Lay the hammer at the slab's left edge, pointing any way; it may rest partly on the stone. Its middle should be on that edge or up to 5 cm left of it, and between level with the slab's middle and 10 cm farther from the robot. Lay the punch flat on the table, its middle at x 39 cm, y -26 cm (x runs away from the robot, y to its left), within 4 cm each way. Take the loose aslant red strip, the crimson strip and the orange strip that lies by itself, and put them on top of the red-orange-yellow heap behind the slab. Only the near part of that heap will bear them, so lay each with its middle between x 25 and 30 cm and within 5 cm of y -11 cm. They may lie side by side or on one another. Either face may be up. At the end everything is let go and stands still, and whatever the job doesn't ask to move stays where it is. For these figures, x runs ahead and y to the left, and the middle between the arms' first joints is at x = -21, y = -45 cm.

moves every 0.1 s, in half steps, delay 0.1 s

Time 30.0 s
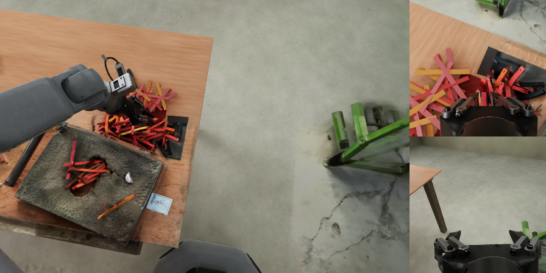C568 R625660267484559579598500520090e597628129 L457716349540591512531499405022e384601275

hold
hold
hold
hold
hold
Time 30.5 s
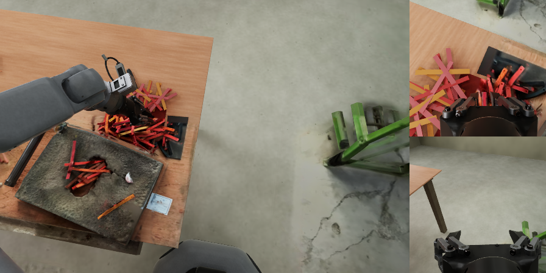C568 R625660267484559579598500520090e597628129 L457716349540591512531499405022e383601274

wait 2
L497466495501494498500
L494434490501488496500
L491442466503490497500
L486466444503494497500
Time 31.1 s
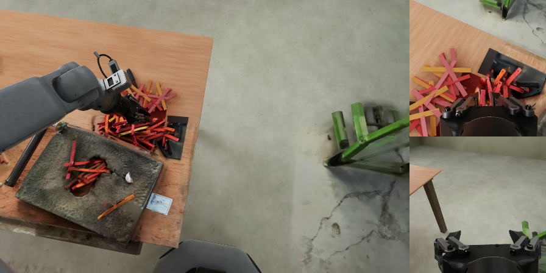C568 R625660267484559579598500520090e597628129 L455709348540591514536499407022e380599269

L480480428499496496500
L488488453
L489490456501498498500
L481490441501496498500e472502436
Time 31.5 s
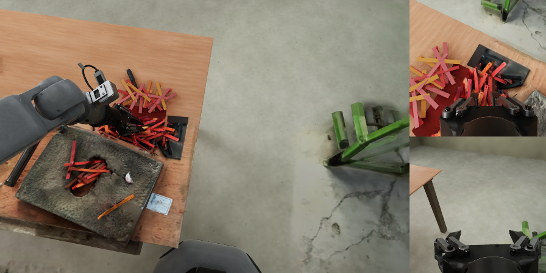C568 R625660267484559579598500520090e597628129 L451705338541590516539498408022e373600258

L475492427499494498500e467510418
L490494454
L491494456501498498500
L481494443501496498500
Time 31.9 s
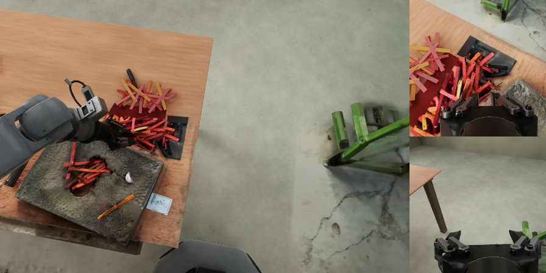C568 R625660267484559579598500520090e597628129 L447704328541589517542498409022e368602246

L477496427499494496500
L492494454
L493494457501498496500
L482496445502496499500
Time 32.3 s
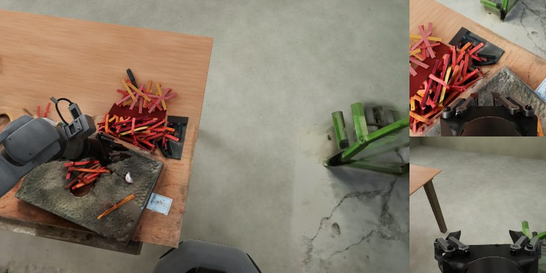C568 R625660267484559579598500520090e597628129 L442703316542589519545498411022e364608229

L476500431499492496500
L491496456
L489498458
L481500443502496499500e509498422
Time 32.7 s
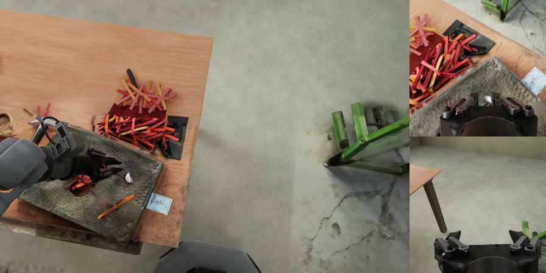C568 R625660267484559579598500520090e597628129 L438703306543588521548497412022e364614212

L474504429501492498500e515492402
L484502454
L487500457501498498500
L481500443501496498500
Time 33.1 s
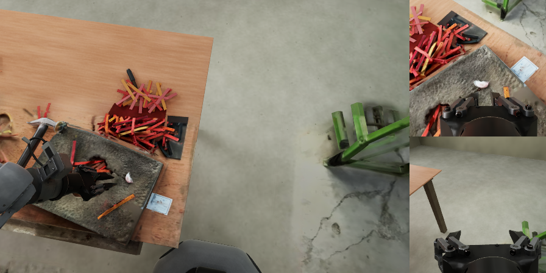C568 R625660267484559579598500520090e597628129 L434704295543588523551497414022e366613198

L475506433499494498500e524474420
L486502459e515470454
L487502465500498500500
L489500466501498498500
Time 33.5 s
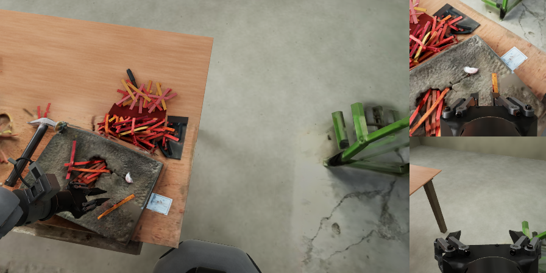C568 R625660267484559579598500520090e597628129 L430705286543587524553497415022e370610186

L487502463498496499500
L489502472e511476474
L494500478e509476482
L495502482500498500500
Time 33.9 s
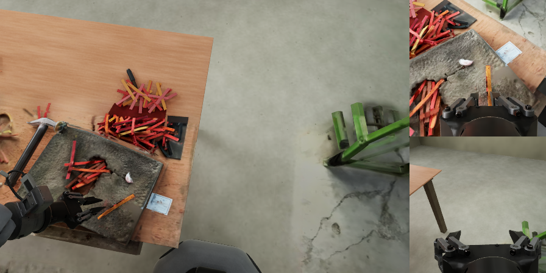C568 R625660267484559579598500520090e597628129 L427705280543587525555496416022e373607179

L495500486
L496500484
L498502485
L498502485
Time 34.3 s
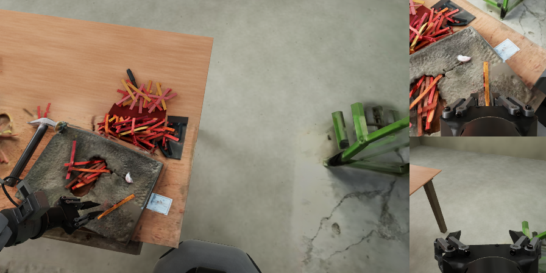C568 R625660267484559579598500520090e597628129 L426705277543587525556497417022e375605176

L497500487
L499500489
L501500496
hold
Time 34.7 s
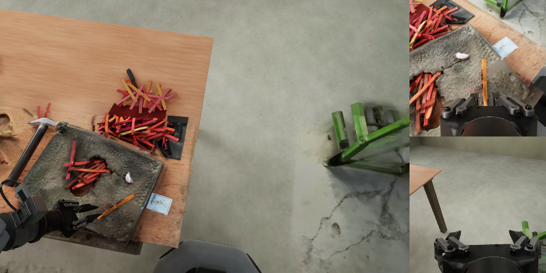C568 R625660267484559579598500520090e597628129 L425705275543587525556496417022e375605175

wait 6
L522516512501498498500
L541534526
L544530521
L528526512
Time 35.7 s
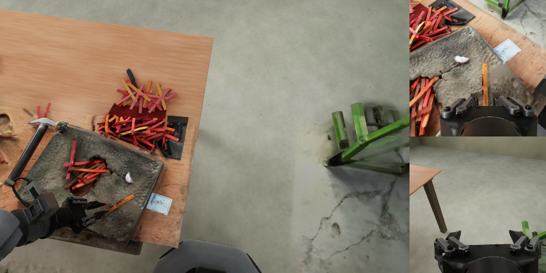C568 R625660267484559579598500520090e597628129 L430709278543586526556497417022e373607179

L514526508
L507524504
L501518502e490488520
L499512502e493484517
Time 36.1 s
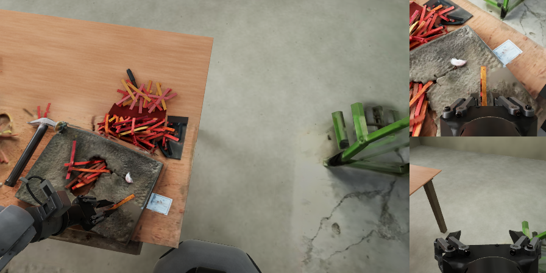C568 R625660267484559579598500520090e597628129 L433714280543586526556496417022e371609184

L497510497
L496506499500498500478
L496504499500498500478
L498502499500500500487
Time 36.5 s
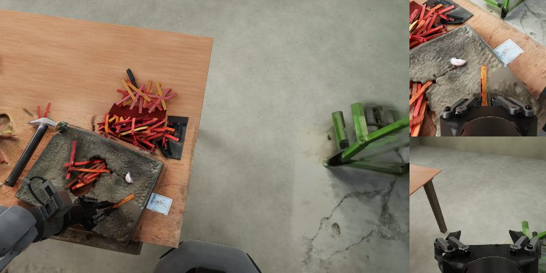C568 R625660267484559579598500520090e597628129 L433715280544586526556497417012e370607186

L498502499500500500490
L498502499500500500490
L496502499500498500490
L496490499
L498476499
L505448512
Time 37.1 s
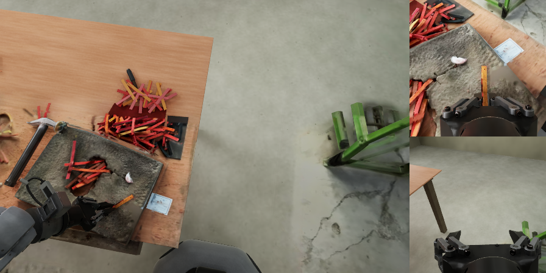C568 R625660267484559579598500520090e597628129 L433714279543586526557496418010e370607185

L508428523
L505450520
L503482511e499492504
L501496502e498492506
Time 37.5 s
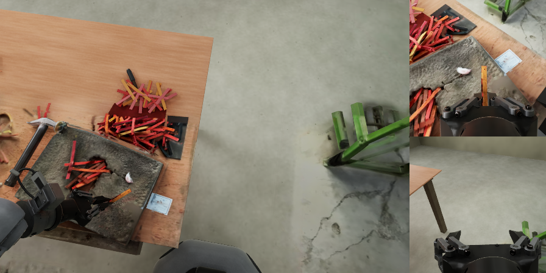C568 R625660267484559579598500520090e597628129 L433705282543586526557496418010e371607183

L502498501
L504498501
L504498501
L504498501
hold
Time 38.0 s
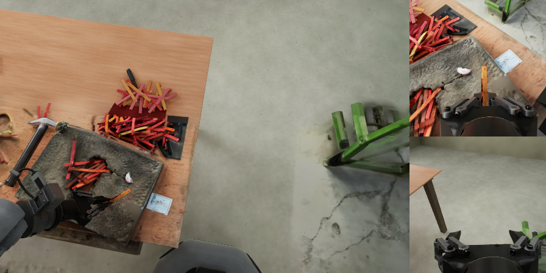C568 R625660267484559579598500520090e597628129 L433705282543586526557496418010e370606184

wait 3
L507498529500506500490
L513496558500510500490
L509494573501510502490
L509496573501508502490
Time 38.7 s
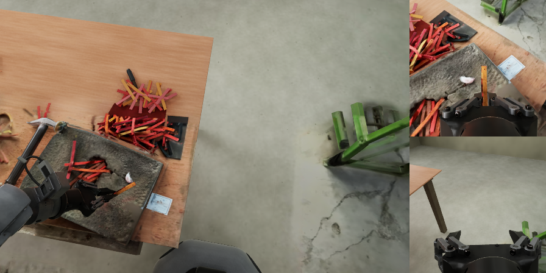C568 R625660267484559579598500520090e597628129 L436704289545586524552496415010e367607194

L511498574501508502490
L509500571501508502490e487490592
L507502571502508501490e491488591
L507506571501510502490
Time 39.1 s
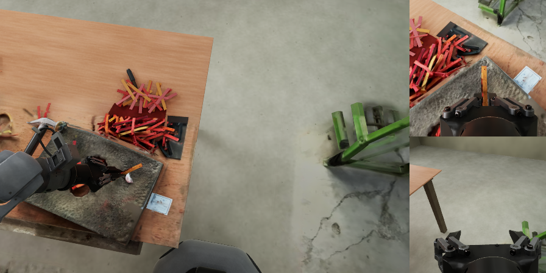C568 R625660267484559579598500520090e597628129 L440703303546586522547497412010e364607212

L506506570501508502490
L509506571500508500490
L509508573501508502490
L507510572501508502490
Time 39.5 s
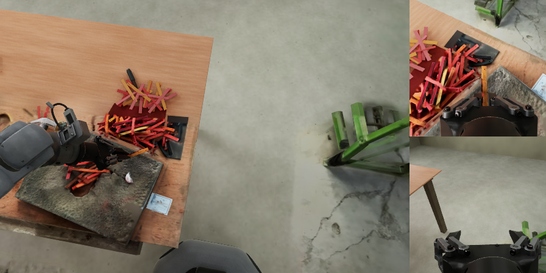C568 R625660267484559579598500520090e597628129 L443704317547586519540498408010e364606230

L508516569502508501490
L506522570501508502490
L504524559499508502490
L500518537
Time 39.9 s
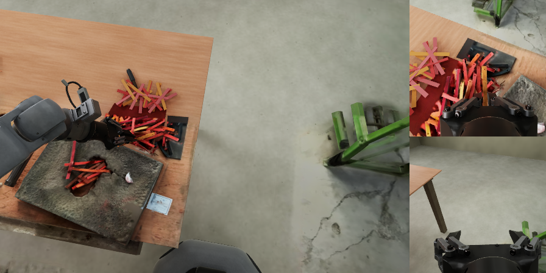C568 R625660267484559579598500520090e597628129 L447707331548586517533500406010e368605246

L494524528
L498528522
L499526520
L497522518
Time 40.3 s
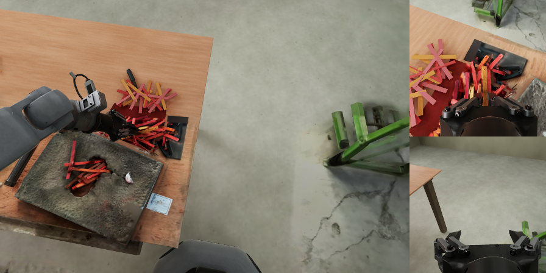C568 R625660267484559579598500520090e597628129 L448710337548586516532500405010e370606253

L496520515
L495516511
L495514509
L498514508
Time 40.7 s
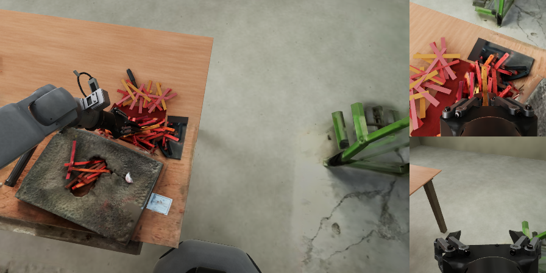C568 R625660267484559579598500520090e597628129 L448713340548586516532500405010e372606257

L496514507
L496514507
L496510507e508494515
L495508503499500502514e506492510
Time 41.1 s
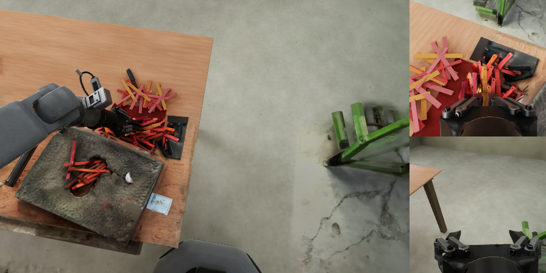C568 R625660267484559579598500520090e597628129 L449715341548586516532499405010e373606259

L493502502499500502513
L495500503500500500510
L495502503
L494502500
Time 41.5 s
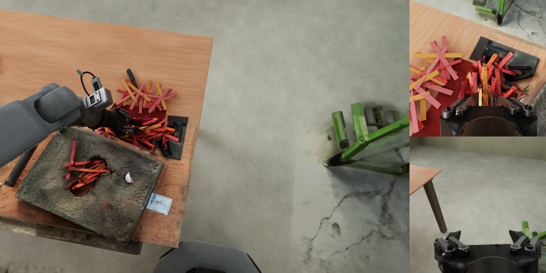C568 R625660267484559579598500520090e597628129 L448715342548586516532499405021e374606260

hold
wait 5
L498468508501506504500
L496436513502510507500
L497442534507520512509
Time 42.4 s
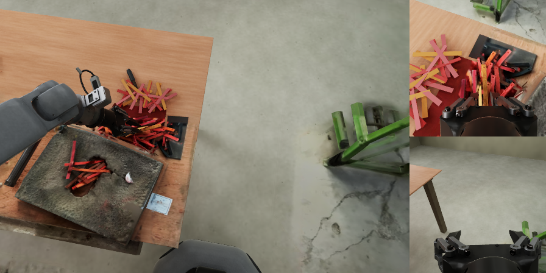C568 R625660267484559579598500520090e597628129 L447712342546588514529500404021e374605261

L495470540510528517509
L493484548511532520506
L489490547509532519500
L489492547509530521500
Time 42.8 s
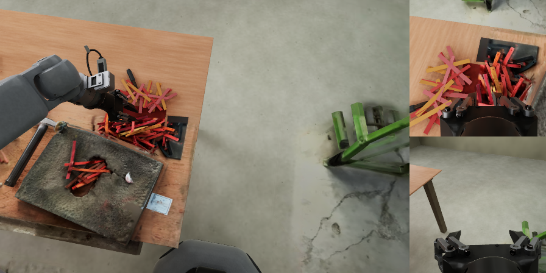C568 R625660267484559579598500520090e597628129 L445706349537592511508508401029e378601267

L487494546509530521500
L489496547509530519500
L487496548509530519500
L485498546509530521500
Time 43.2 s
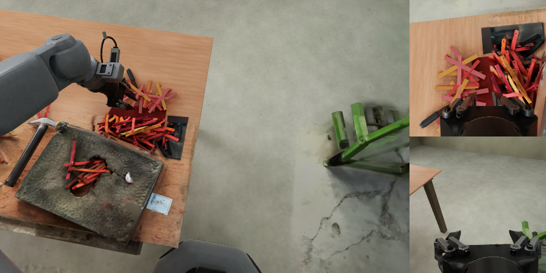C568 R625660267484559579598500520090e597628129 L443705359526596510483514402029e385598276

L487498546509530521500
L490500545509532521500
L487502546509532521500
L487504546509530521500
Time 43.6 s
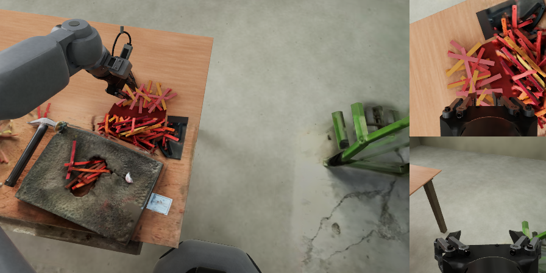C568 R625660267484559579598500520090e597628129 L440705368513598512458516411029e392596283

L487504546509530521500
L490504545509532519500
L490506545509530519500
L486508542509530521500
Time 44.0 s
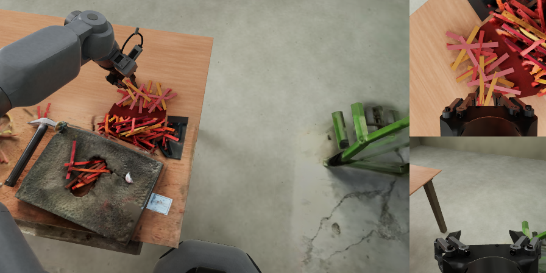C568 R625660267484559579598500520090e597628129 L437705378501599517436514424029e400594289

L489510540507532521500
L494508521503518511500
L494508521504514509500
L493508527505518512500
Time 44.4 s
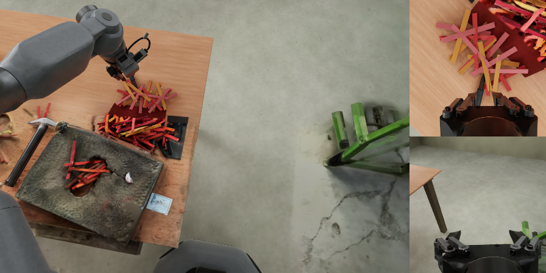C568 R625660267484559579598500520090e597628129 L435706385493597522422509438029e405594293

L496508524505518514500
L499508512502510507500
L500508508501508504500
L497506512502510507500
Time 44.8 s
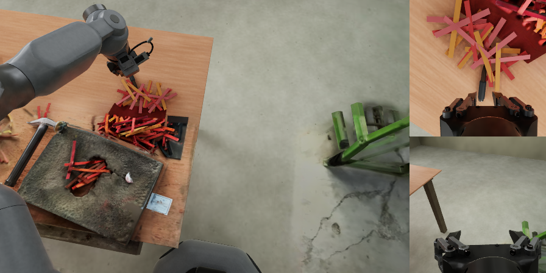C568 R625660267484559579598500520090e597628129 L434707389489596526416505446029e408594294

L499506512502510507500
L500508508501510504500
L497508510501510504500
L497508510502508507500
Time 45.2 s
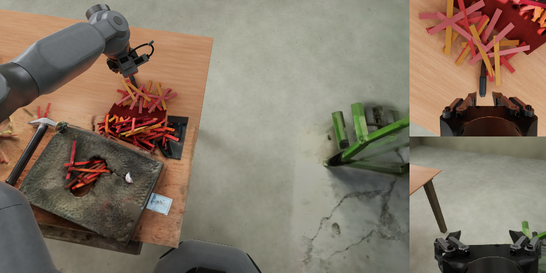C568 R625660267484559579598500520090e597628129 L433707392487595529412502453029e410594295

L502506509503508505500
L503506503
L502506499
L503504497
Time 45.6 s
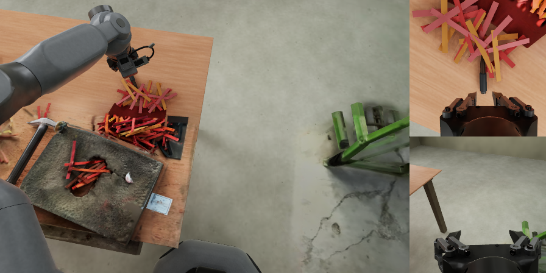C568 R625660267484559579598500520090e597628129 L432707394485594531410500456029e411594296

L503504497
L503504497
L503504497
L502504499
L502504499
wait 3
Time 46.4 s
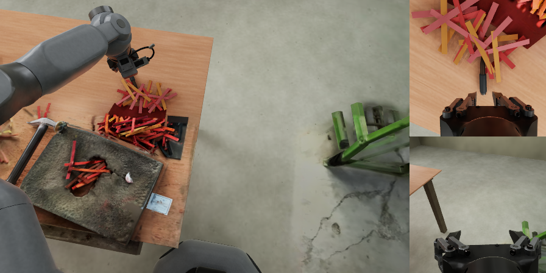C568 R625660267484559579598500520090e597628129 L432708393485594531410500456029e411595296

L497526510499498502500
L493554519499496502500
L492556514
L487542511
L492524508
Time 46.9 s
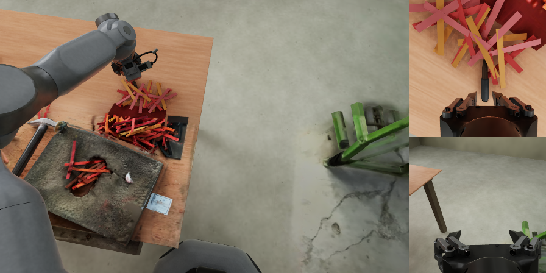C568 R625660267484559579598500520090e597628129 L432717396485594530411500455029e415600299

L495518503
L498508501500500500470
L498502501499500502470
L497498503499498502480
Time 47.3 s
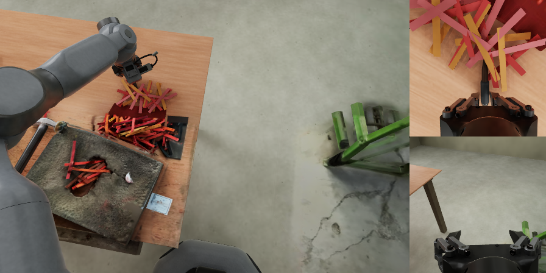C568 R625660267484559579598500520090e597628129 L432720396484594530411499455018e417603299

L498498501500498500485
L498498501500500500485
L498498501500500500485
L492496514
L486496527
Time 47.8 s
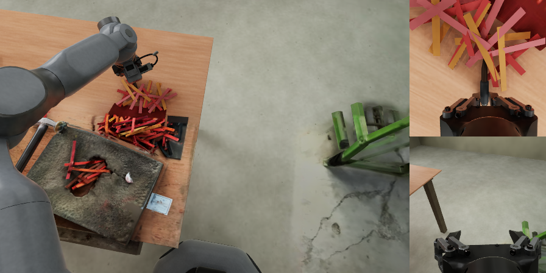C568 R625660267484559579598500520090e597628129 L431720396484594529411499455016e417603300

L486484527
L490472520
L506450508
L518432501
